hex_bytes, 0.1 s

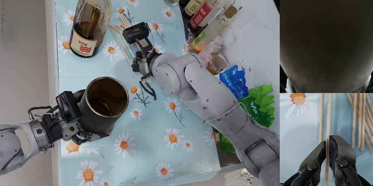R 239 659 442, -18 79 59, 82 -21 53, 4. L 128 655 245, 87 -1 49, 49 0 -87, 119. Camera 698, 32 85 42, 94 -35 0

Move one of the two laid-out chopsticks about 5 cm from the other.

82978582584680A82EFFF800800800800800800000
